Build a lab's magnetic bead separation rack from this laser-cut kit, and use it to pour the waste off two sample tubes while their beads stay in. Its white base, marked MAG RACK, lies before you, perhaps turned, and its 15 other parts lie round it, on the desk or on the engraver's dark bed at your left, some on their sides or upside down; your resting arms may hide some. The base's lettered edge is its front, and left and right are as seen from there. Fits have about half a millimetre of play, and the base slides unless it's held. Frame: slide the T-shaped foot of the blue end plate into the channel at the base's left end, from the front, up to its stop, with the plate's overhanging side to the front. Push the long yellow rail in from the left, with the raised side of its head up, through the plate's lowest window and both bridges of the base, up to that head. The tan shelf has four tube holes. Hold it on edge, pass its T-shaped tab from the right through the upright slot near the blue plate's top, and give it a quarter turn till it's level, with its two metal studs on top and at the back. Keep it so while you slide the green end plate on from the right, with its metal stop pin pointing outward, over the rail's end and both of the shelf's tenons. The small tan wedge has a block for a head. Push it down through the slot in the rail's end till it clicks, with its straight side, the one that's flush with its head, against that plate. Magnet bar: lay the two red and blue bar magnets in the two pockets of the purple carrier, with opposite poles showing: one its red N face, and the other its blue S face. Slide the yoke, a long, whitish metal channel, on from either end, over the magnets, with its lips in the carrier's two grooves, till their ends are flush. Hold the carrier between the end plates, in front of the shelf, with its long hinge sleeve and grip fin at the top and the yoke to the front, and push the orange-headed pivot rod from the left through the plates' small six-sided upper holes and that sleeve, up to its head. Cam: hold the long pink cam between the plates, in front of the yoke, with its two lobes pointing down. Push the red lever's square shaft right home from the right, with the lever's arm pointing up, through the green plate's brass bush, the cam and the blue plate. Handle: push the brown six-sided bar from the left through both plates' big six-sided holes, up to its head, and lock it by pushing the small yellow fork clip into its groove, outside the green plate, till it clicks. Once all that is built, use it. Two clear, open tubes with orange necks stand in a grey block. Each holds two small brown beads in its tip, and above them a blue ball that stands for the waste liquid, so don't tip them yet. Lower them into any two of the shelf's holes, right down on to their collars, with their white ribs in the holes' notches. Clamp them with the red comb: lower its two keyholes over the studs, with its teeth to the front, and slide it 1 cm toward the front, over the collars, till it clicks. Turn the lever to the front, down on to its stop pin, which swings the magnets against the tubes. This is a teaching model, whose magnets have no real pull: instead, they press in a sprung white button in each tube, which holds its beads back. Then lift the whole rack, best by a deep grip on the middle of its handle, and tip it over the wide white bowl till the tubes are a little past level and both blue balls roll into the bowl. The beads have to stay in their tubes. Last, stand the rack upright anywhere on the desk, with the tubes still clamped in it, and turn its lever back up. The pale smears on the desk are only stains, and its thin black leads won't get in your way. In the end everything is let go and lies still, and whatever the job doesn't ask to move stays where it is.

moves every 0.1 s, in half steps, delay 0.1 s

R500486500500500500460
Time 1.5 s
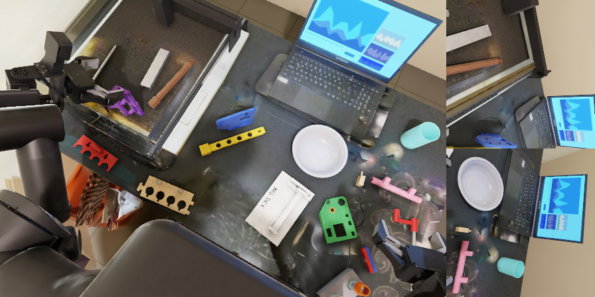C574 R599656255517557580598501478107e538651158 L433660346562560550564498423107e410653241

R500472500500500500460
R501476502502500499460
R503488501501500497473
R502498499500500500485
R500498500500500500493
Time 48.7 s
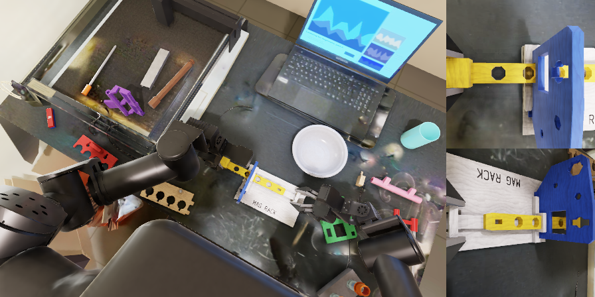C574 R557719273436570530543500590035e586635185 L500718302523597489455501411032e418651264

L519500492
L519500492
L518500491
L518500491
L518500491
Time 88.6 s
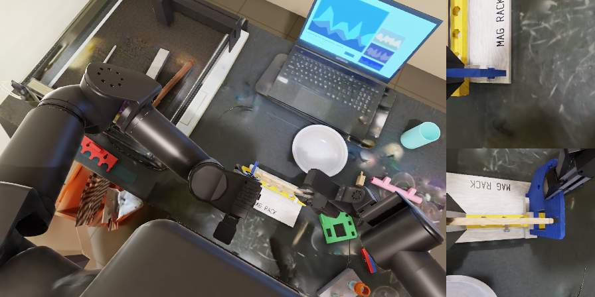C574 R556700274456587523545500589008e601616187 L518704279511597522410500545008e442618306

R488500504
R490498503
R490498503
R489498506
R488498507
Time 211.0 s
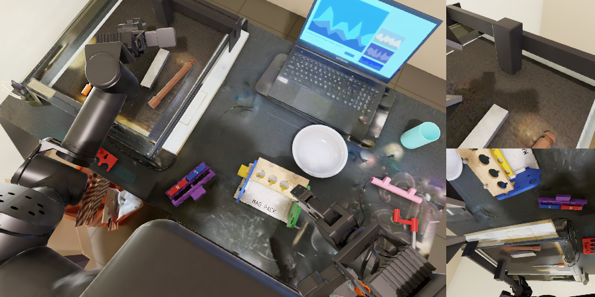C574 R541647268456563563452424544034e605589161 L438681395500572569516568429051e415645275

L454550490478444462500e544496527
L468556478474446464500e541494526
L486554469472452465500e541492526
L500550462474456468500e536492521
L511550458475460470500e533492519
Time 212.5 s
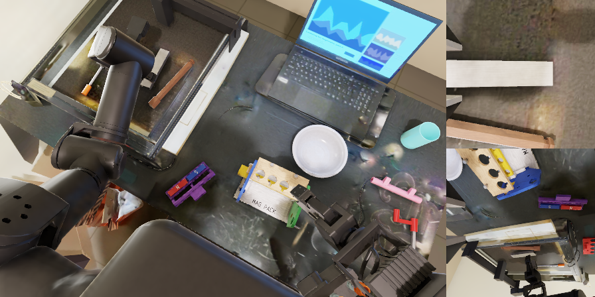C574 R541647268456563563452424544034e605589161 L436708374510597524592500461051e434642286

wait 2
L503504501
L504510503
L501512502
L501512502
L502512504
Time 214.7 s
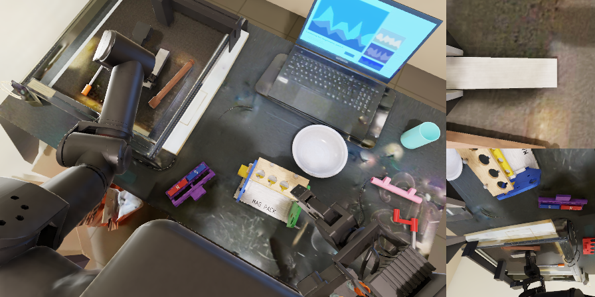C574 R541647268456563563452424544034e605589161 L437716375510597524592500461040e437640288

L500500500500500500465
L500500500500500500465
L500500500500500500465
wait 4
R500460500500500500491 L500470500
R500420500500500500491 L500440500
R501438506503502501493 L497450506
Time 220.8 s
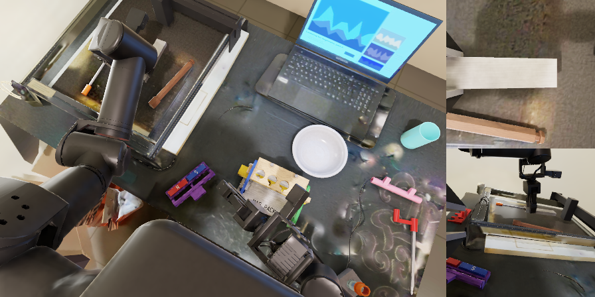C574 R499676275440539570542590486025e587633173 L437702375510597524592500461035e436640288

R450562465472516519500e451534481
R478526480489506508500e479512491
R494506492
hold
hold
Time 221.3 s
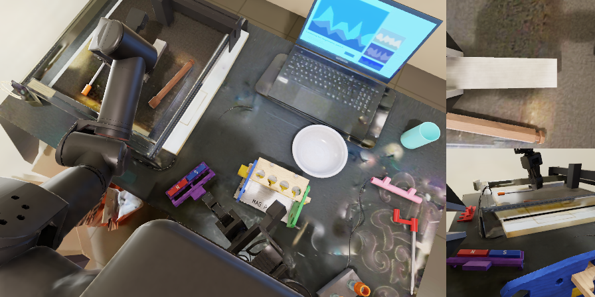C574 R490687270442544568528590467025e577641170 L437702375510597524592500461035e436640288

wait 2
R499514503e495504503
R496542509e485512510
R491574514e473522521
R490596515e465528528
R489598513e463528529
R489582508e467524527
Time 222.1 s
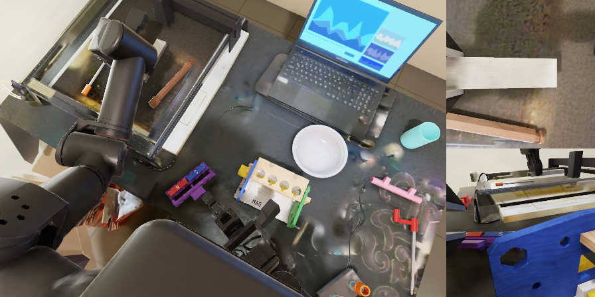C574 R489703272442543569528590466025e573644173 L437702375510597524592500461035e436640288

R491552505e478516518
R496522505e490506510
R497502504
R499498503
hold
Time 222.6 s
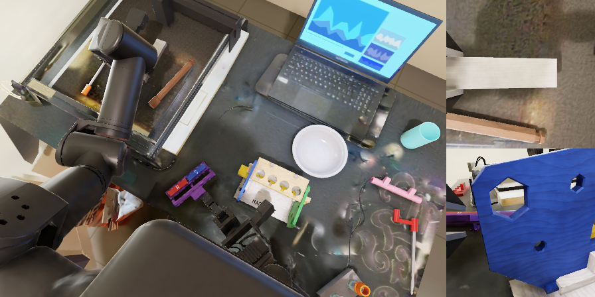C574 R488712273442544568528590466025e568647176 L437702375510597524592500461035e436640288

R499496503
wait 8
R494502506
R488502511
R491502509
R493506508
R492510511
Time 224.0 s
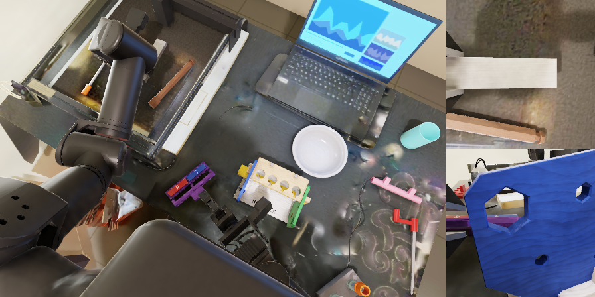C574 R486712275442544568528590467025e567648178 L437702375510597524592500461035e436640288

R489510513
R489510513
R490510512
R492508511
R495508507
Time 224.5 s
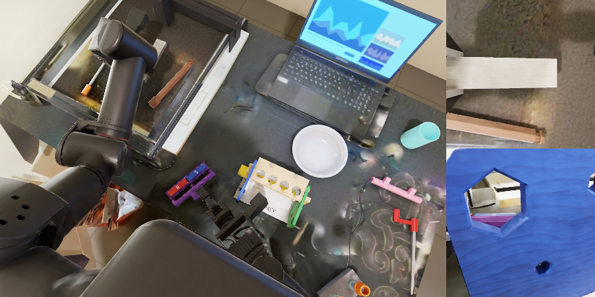C574 R483714278442544568528590466025e564650181 L437702375510597524592500461035e436640288

R495506507
R494506506
R494504506
R494506506
R497504504502500499476
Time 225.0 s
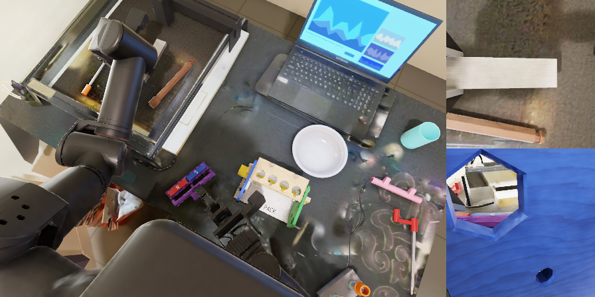C574 R482715279442544568528590466025e563650182 L437702375510597524592500461035e436640288

R501502502502500499476
R502502499500500500487
R503502501500500500493
R503502501500500500493
R502502499500502500493
hold
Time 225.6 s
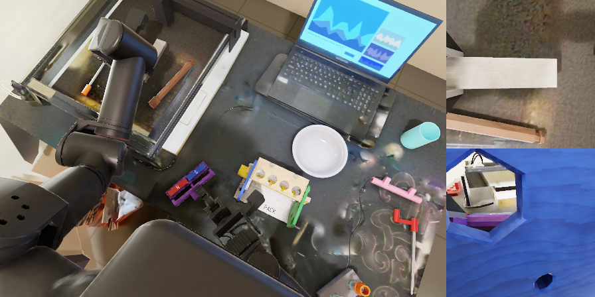C574 R481715280441543568529590467008e562651183 L437702375510597524592500461035e436640288

hold
hold
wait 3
R500472500
R500442500
R507406501501498502493
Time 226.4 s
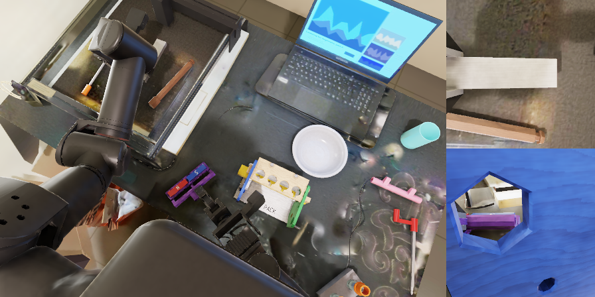C574 R482712279442545568529590466008e564650182 L437702375510597524592500461035e436640288

R515388499
R524384499504484500493
R529386498504470500493
R539404504508466498493
R540418506508464498493
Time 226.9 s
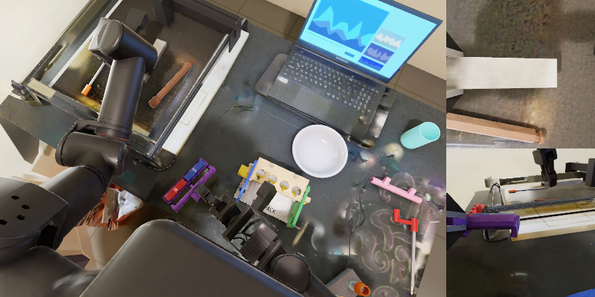C574 R485687276432544558533590471008e577642181 L437702375510597524592500461035e436640288

R538438503505464497493
R538446507509464495493
R534464505508464498493
R535474506505464497493
R527492508504474498493
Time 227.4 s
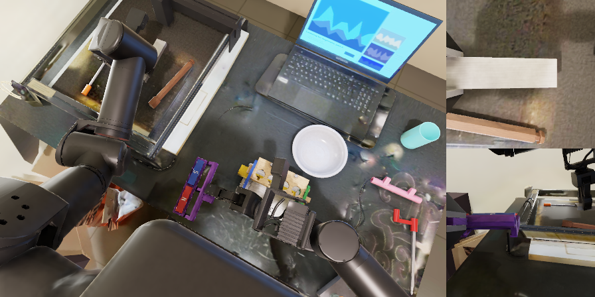C574 R493675274416543533541590487008e589632191 L437702375510597524592500461035e436640288

R516500509504484498493
R508508502502488499493
R506504503503490501493
R506504503502492499493
R506504503502490499493
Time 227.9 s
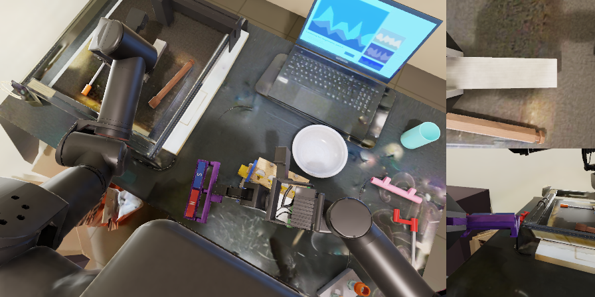C574 R496676274413543522543590495008e590628199 L437702375510597524592500461035e436640288

R505502502503490501493
R505500504
R502498504
R499496503
R499496503
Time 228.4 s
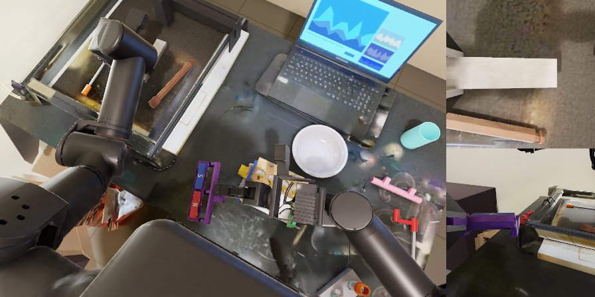C574 R497677274412543518544590498008e590628202 L437702375510597524592500461035e436640288

R501496502
hold
R501496502
R501496502
R501496502
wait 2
L500460500
L500420500
L495440507504516507490
L495480507506530511490
L494502497504536512490e480516479
L494504494504536512490e481516476
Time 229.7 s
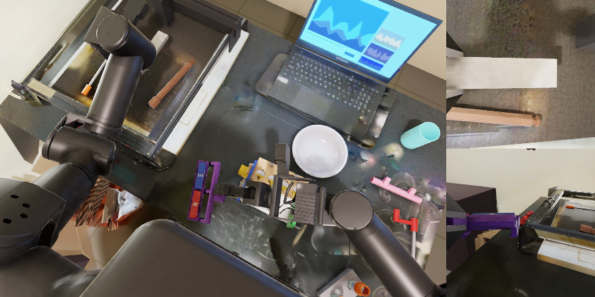C574 R497676274412543518544590498008e590628202 L437692376510596524586504449035e430640288

L497506495503534510490
L495504496503536510490
L495502496503536510490
L495504496503534510490
L495504496503536510490
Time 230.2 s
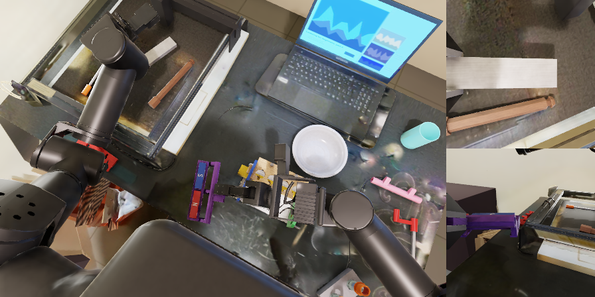C574 R497676274412543518544590498008e590628202 L437692376510596524564512424035e423642284

L494502497503536510490
L494502497503534510490
L494502497504534512490
L495502498502520508490
L495502498499506503490
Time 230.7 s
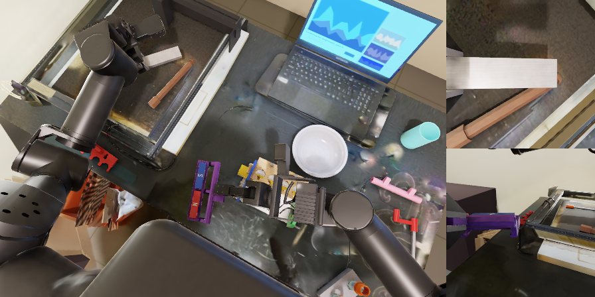C574 R497676274412543518544590498008e590628202 L437692375511596524538518409035e415642281

hold
hold
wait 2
L509500500500504500490e500500500
L532494501500514500490e504496507
L564486505502526499490e508492514
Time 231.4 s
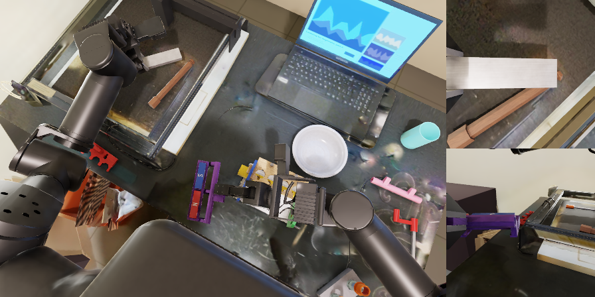C574 R497676274412543518544590498008e590628202 L437692375510597524535519408035e414642281

L594478507502540499490e510486524
L617470503502552499490e514482531
L632466493504560498490e516478534
L641464479504568500490e515474537
L640466464505574504490e517468541
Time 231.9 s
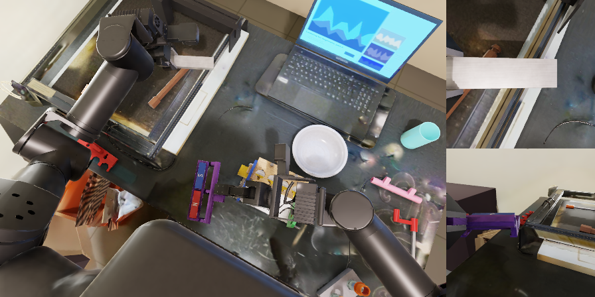C574 R497676274412543518544590498008e590628202 L463687375520596518497519402035e417638287

L632466450503578505490e518464542
L616470436502580508490e516460543
L595476427500578509490e514458543
L573482420499578512490e512456539
L548488420499576512490e511456537
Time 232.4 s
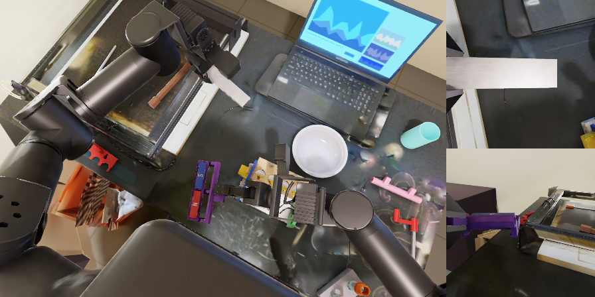C574 R497676274412543518544590498008e590628202 L497680356523597499427517433035e421628298

L527492422499570512490e506456533
L504496427498564513490e504458529
L490498435496560514490e505458527
L478498446496554514490e503460523
L469498455495546512490e501464520
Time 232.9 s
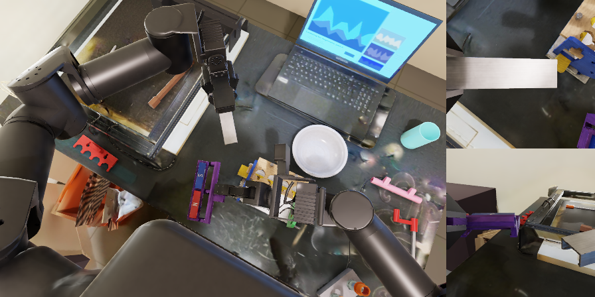C574 R497676274412543518544590498008e590628202 L501680335508599485401506488035e423618305

L468498465496538509490e499470514
L471498475496528509490e498476513
L477498483497520506490e500482509
L486498491499512503490e498488505
L494498497e499496503
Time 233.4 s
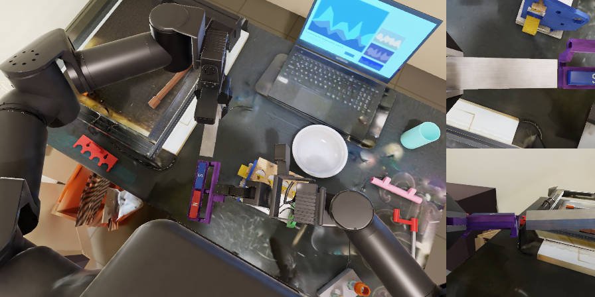C574 R497676274412543518544590498008e590628202 L494679327496598480401500516035e422612309

L499498498
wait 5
L501502497
L501502493497500499490
L500502491
L500502496
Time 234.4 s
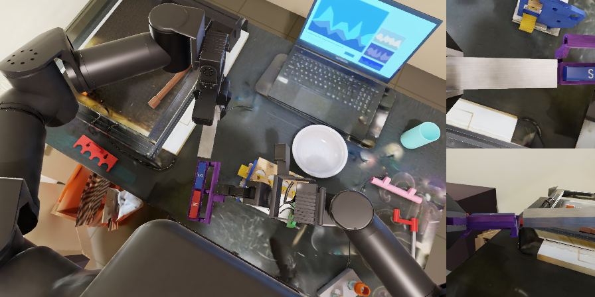C574 R497676274412543518544590498008e590628202 L493679326496598479401500517035e422612309

Le497492504
Le497490504
hold
hold
hold
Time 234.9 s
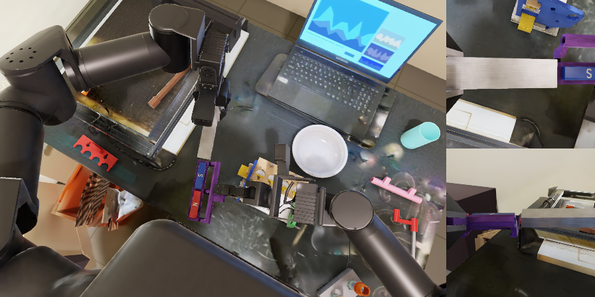C574 R497676274412543518544590498008e590628202 L493679326496598479401500517035e422611309

hold
L499500498499500498490
L498498496
L497500495
L498502492
L497502490
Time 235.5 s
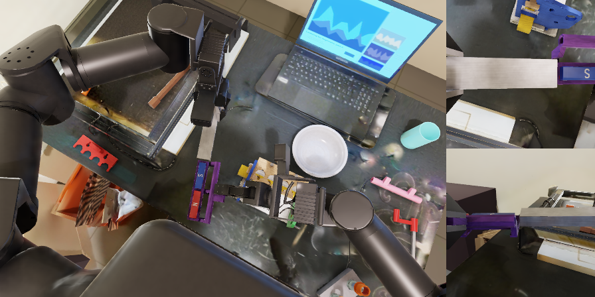C574 R497676274412543518544590498008e590628202 L493679325497598479401501517035e421610309

L497502490e490488503
L498502492e490486503
L497500495
L500500496
L499500494
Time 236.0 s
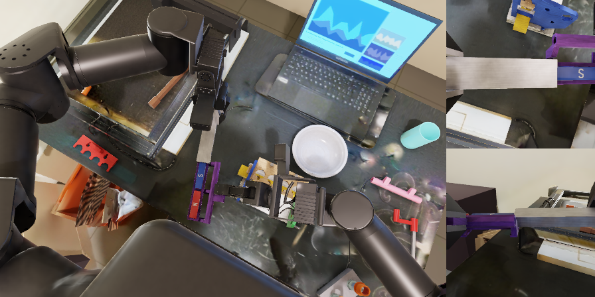C574 R497676274412543518544590498008e590628202 L493679323497598478401501517035e419609309

L498502492
L497502490
L498502488
L499502489
L499502489
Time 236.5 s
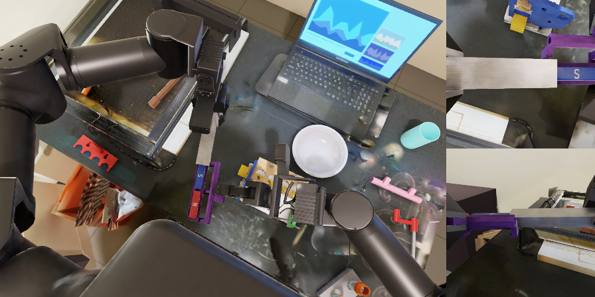C574 R497676274411543518543590498008e590628202 L492679321497598479401501517035e418609309

L499502494e492490502
L498502492e493490504
L497500495
L498500492
L500500491
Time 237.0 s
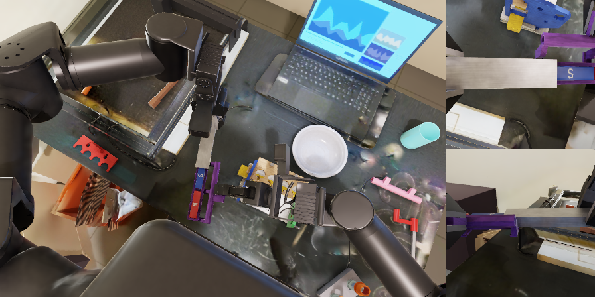C574 R497676274412543518544590498008e590628202 L492680319497598479401501517035e417608309

L499502489
L499502489
L498502492
L498502492
L497502490
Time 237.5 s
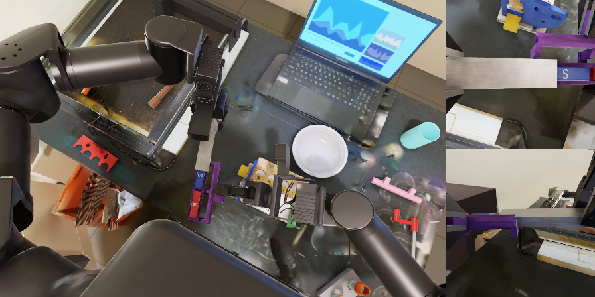C574 R497676274412543518543590498008e590628202 L492680317497598479401501517035e416608309

L499502489
L499502489
L499502489
L499502489
L498502492
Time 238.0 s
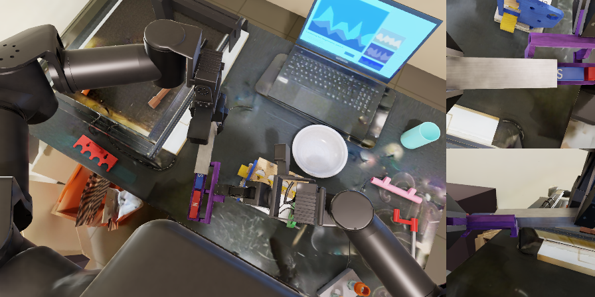C574 R497676274412543518544590498008e590628202 L491680315497598479401501517035e415608309

L498502492
L498502492
L499502489
L499502489e494492501
L498502488e494492501
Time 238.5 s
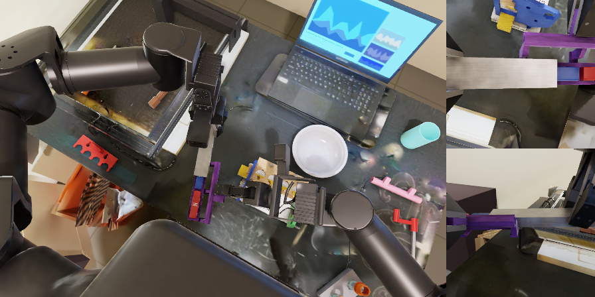C574 R497676274412543518544590498008e590628202 L491680313497598478401501517035e414608308

L498498492
L499500494
L499500494
L498500492
L497502490
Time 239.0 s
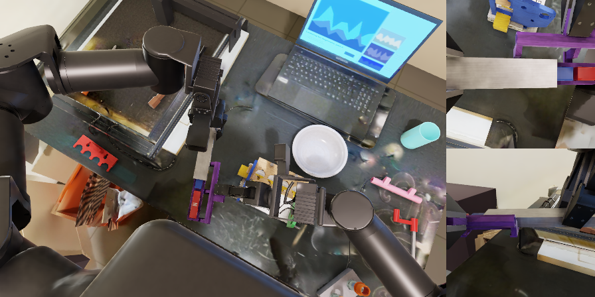C574 R497676274412543518543590498008e590628202 L491680312497598479401501517035e413607308

L499502489
L499502489
L499502489
L498502492
L498502492
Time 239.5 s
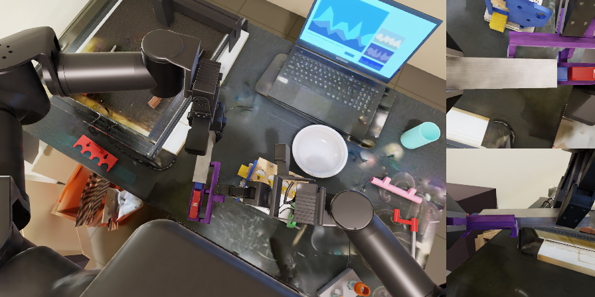C574 R497676274412543518543590498008e590628202 L490680310497598479401501517035e412607308

L499502489
L499502489
L499502489
L499502489
L498502488
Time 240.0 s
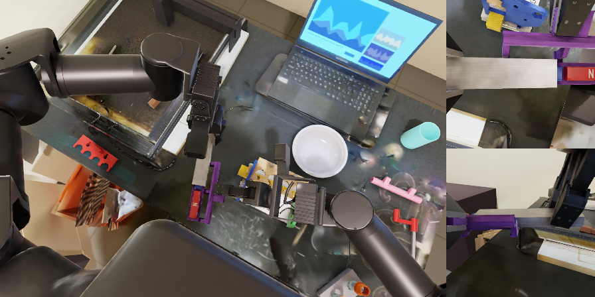C574 R497676274412543518544590498008e590628202 L490680308497598479401501517035e411607308

L498502492
L498502492
L499502489
L498502488
L499502489
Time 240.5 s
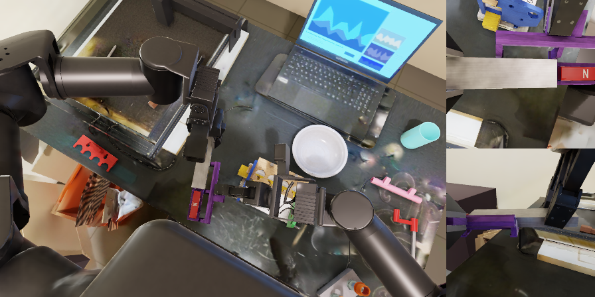C574 R497676274412543518544590498008e590628202 L490680306497598479401501517035e410608307

L499502489
L499502489
L498502492
L498502492
L497502490
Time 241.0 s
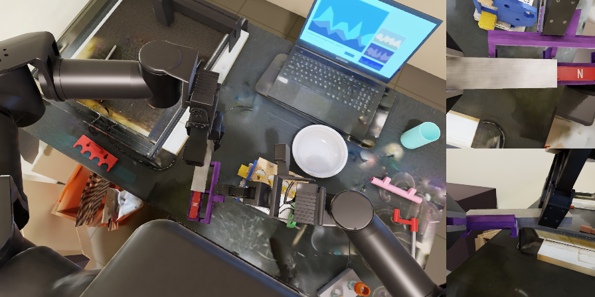C574 R497676274412543518544590498008e590628202 L490680304497598479401501517035e410608307

L498502488
L499502489
L499502489
L499502489
L498502492
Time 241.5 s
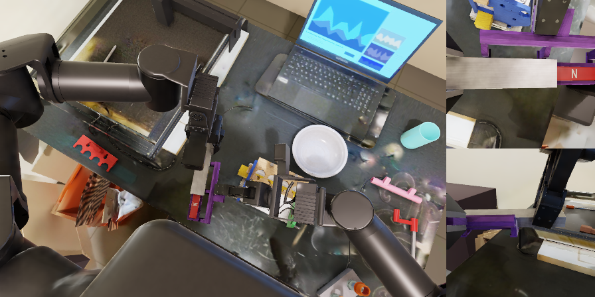C574 R497676274412543518544590498008e590628202 L489680302497598479401501517035e409608307

L498502492
L497502490
L499502489
L499502489
L499502489
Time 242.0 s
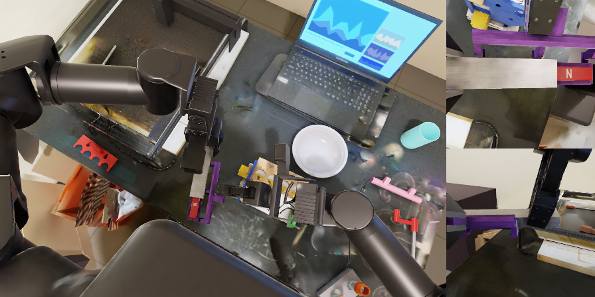C574 R497676274412543518544590498008e590628202 L489681300497598479401501517035e408608306

L498502488
L498502492
L500500496
hold
hold
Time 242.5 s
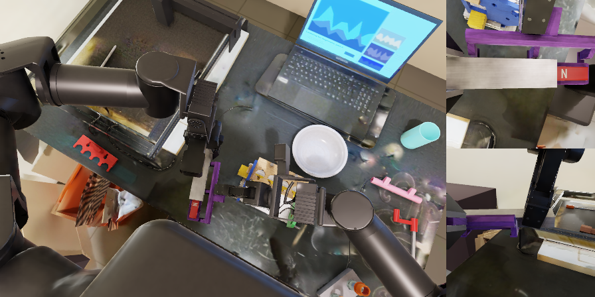C574 R497676274412543518544590498008e590628202 L489681298497598479401501517035e408608306

hold
L499500498502500499517
L499502498502500499517
L500502500500500500515
L499502503500498500505
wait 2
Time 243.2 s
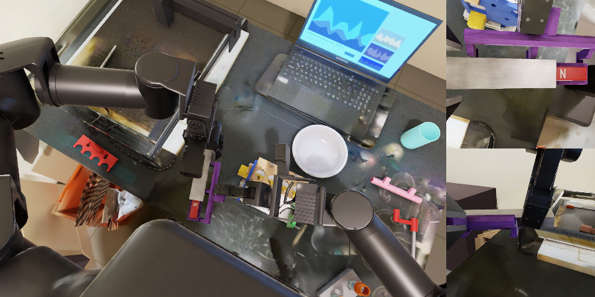C574 R497676274412543518544590498008e590628202 L489681298498598479401501516051e407608306

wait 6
L501474506
L502448512
L507440535508500498460
L511446551514500497460
L510470544525502496467
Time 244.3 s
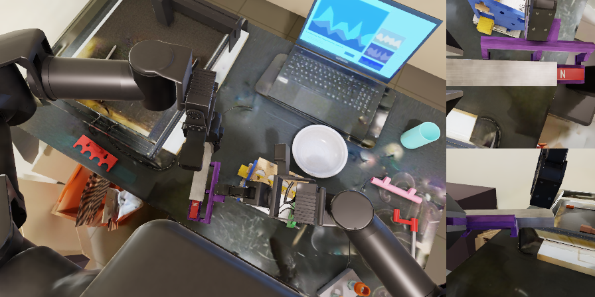C574 R497676274412543518544590498008e590628202 L489672302498598481401501516031e407605307

L507492535531502495485
L501502511519502497495
L500510504509500500500
L502516508506500499500
L501520506506502499500
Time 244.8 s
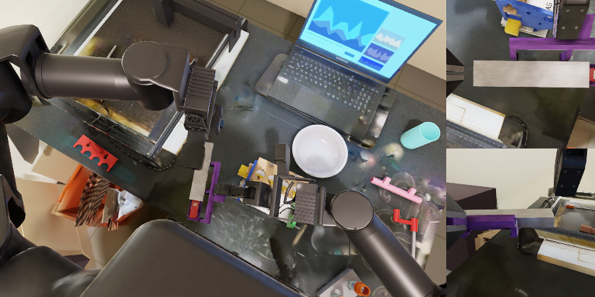C574 R497676274412543518544590498008e590628202 L491671309501600499401501516003e406604307

L499518507507502501500
L500516504505500502500
L502514504504500500500
L502514504504502500500
L501510502
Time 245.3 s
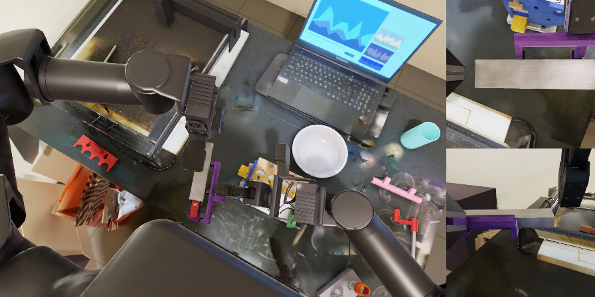C574 R497676274412543518544590498008e590628202 L491674311502600505401501517003e406605307

L499510498
L499512498
L499512498
L500512500
L499512498
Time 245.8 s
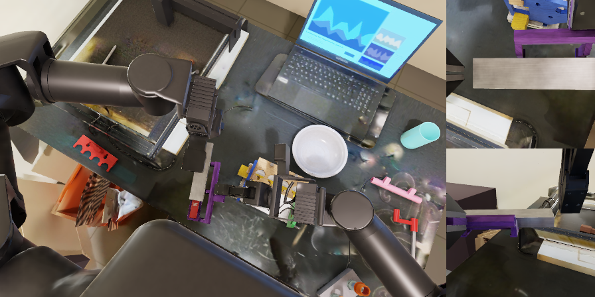C574 R497676274412543518544590498008e590628202 L491676312502600506401501517003e406606307

L499512498
L501512497
L501512497
L499512498
L499510498
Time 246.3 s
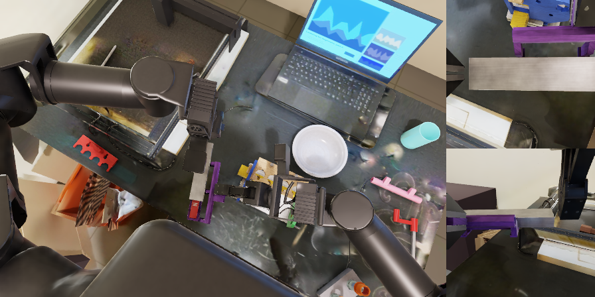C574 R497676274412543518544590498008e590628202 L491679312502600506401501517003e407606307

L499510498
L501510497
L499508498
L499504498
hold
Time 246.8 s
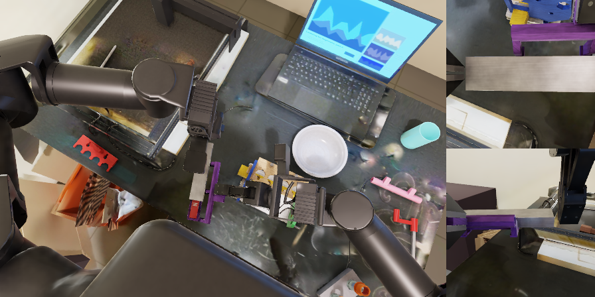C574 R497676274412543518544590498008e590628202 L491680312502600506401501517003e407607306

hold
L499502494
L498502492
L498502492
L498500492
L497500490
L497502490
